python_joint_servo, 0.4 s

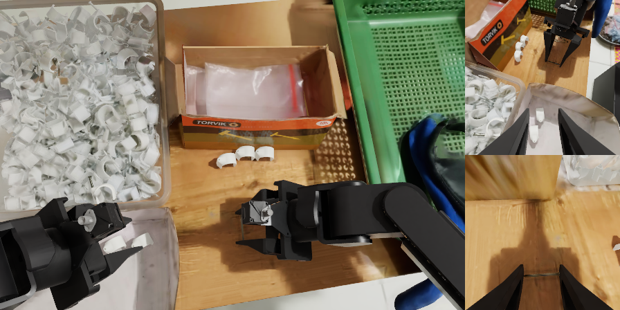R joints -45 22 58 -59 -30 54 23, 474 -37 16, 7 70 -71, 100 -8 2, 39. L joints 29 -26 -22 85 52 -52 -64, 456 116 136, 24 -71 -67, -95 -32 0, 32. Camera 373 56 709, 29 -12 -95, -10 -99 9
right.servo_j([-0.782, 0.383, 1.005, -1.036, -0.524, 0.937, 0.408])
right.gripper.move(0.039)
left.servo_j([0.508, -0.461, -0.377, 1.479, 0.910, -0.905, -1.123])
left.gripper.move(0.032)

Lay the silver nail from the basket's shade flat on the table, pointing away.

right.servo_j([-0.782, 0.382, 1.005, -1.036, -0.523, 0.937, 0.407])
right.gripper.move(0.055)
left.gripper.move(0.033)
